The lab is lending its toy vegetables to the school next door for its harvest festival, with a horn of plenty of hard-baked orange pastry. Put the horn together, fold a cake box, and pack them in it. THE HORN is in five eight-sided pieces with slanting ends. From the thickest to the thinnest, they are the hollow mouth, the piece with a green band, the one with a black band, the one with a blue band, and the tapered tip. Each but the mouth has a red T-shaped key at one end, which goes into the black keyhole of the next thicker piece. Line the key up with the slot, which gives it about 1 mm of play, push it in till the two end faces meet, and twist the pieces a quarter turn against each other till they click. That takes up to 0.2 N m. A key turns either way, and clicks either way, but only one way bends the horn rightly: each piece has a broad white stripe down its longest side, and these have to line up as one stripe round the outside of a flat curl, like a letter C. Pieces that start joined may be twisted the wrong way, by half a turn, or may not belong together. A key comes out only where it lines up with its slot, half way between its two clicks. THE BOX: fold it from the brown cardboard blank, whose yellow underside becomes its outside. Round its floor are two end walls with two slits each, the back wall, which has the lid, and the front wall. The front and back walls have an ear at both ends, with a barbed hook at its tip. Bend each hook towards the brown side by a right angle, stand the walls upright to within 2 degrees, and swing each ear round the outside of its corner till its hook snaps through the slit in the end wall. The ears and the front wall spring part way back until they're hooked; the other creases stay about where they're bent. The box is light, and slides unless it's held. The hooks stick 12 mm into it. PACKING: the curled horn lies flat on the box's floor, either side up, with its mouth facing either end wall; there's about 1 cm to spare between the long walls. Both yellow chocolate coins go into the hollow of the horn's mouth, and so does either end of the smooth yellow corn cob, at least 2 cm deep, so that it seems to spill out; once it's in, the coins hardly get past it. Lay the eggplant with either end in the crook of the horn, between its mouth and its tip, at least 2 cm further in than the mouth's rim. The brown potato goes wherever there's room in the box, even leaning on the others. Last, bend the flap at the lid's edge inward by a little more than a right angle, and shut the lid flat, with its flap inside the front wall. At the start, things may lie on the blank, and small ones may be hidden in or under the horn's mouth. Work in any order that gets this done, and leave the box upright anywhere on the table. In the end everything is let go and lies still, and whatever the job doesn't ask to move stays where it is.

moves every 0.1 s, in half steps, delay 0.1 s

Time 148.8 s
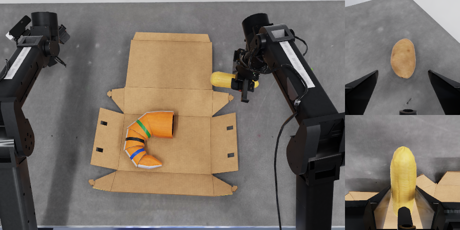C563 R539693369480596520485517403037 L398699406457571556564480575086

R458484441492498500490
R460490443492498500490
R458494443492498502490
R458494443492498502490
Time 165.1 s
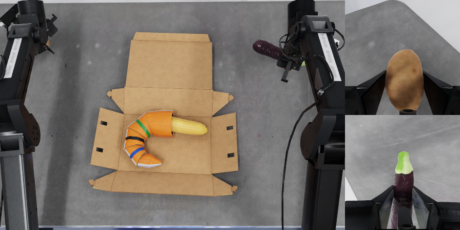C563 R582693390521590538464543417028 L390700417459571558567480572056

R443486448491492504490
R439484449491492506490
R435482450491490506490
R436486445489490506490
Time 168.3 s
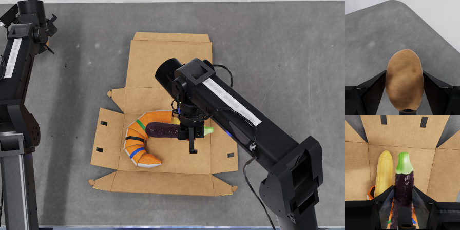C563 R509690332502600503501503400028 L390700417459571558567480572056

R493502485
R496496491
R500494492
R500494492
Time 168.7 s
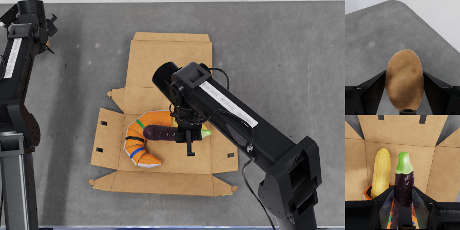C563 R508691331502600503502503400028 L390700417459571558567480572056

R500494492
R500494490
R502496491
R503496493
R501498496
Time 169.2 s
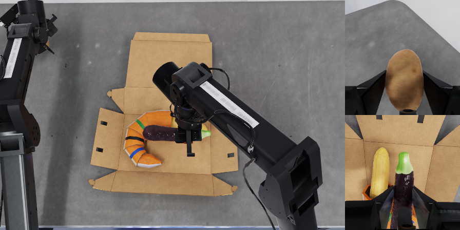C563 R508690330501600502501502400028 L390700417459571558567480572056

hold
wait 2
R500520500498498500490
R500538500
R498544500
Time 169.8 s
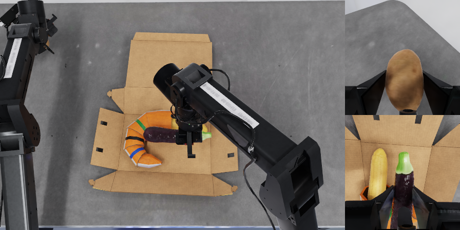C563 R508692329502600501501501400028 L390700417459571558567480572056

R497526505
R495520507
R497520505
R498522502
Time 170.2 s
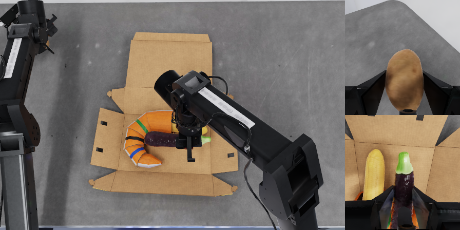C563 R509698329502600500501500400028 L390700417459571558567480572056

R497518505
R497516505
R497518505
R496518503502498500490
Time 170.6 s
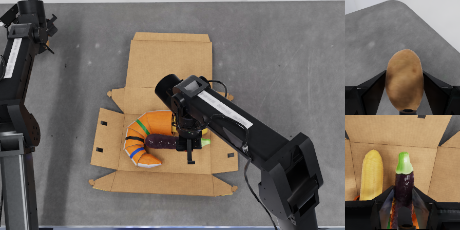C563 R509701329502600500501500400028 L390700417459571558567480572056

R497516505
R499510504
R499506504
R499506504
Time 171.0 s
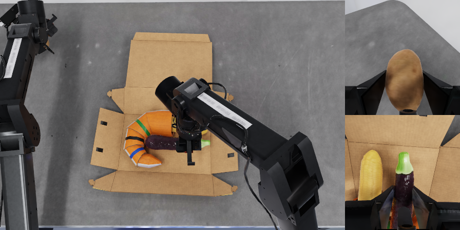C563 R509702329501600501501501400028 L390700417459571558567480572056

R499506504
R501506504
R500504502
R500504502
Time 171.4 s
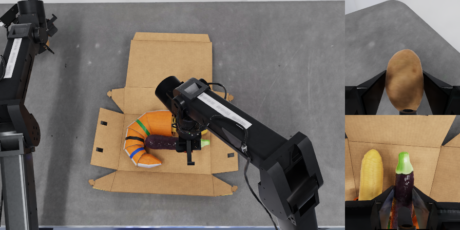C563 R508703329501600501501501400028 L390700417459571558567480572056

hold
hold
hold
R500506500
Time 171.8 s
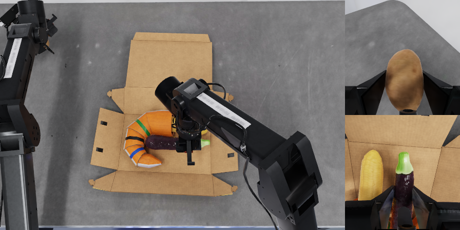C563 R508703329502600501501501400028 L390700417459571558567480572056

R500512500
R502512500
R500512500
R500514500
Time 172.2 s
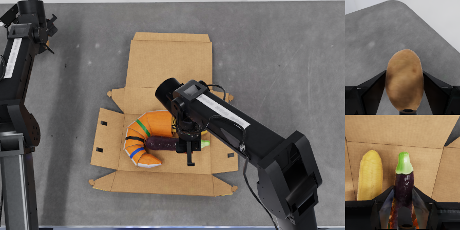C563 R508705329501600502502502400028 L390700417459571558567480572056

R500514500
R500514500
R500514500
R500512500
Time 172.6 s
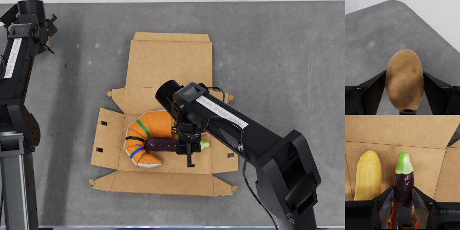C563 R508707329501600502502502400028 L390700417459571558567480572056

R502514500
R500516500
R500514500
R500506500
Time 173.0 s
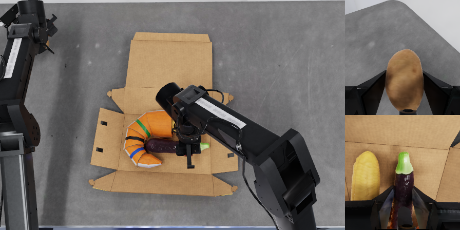C563 R509709329501600502502502400028 L390700417459571558567480572056

hold
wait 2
R502502498498500500514 L525498481501514504490
R502502498498500500511 L548494464503528505490
R500500498500498500509 L550482476507528505490
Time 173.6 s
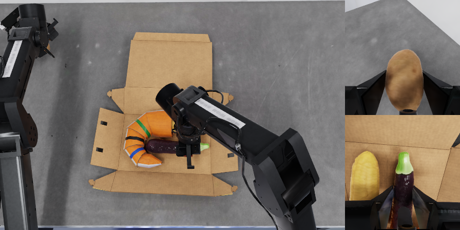C563 R508710329502600502502501400033 L391702413460572557569483570056

L556468483511532506490
L559480470508534509490
L550486474505530507490
L555482477507532507490
